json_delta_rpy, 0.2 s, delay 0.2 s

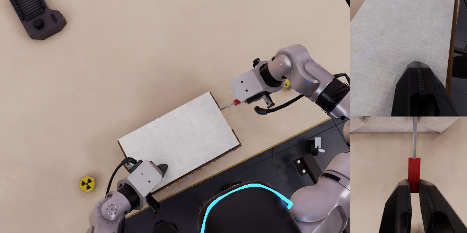R 272 -180 63, -3 40 -92, 100 4 -1, 12. L 198 61 89, 27 -77 -57, -95 -32 -1, 0. Camera 123 67 918, 20 -9 -98, -41 -91 0

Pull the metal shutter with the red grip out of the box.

{"right": {"position": {"x": 0.2, "y": -4.0, "z": 0.4}, "grip": 0.00}}
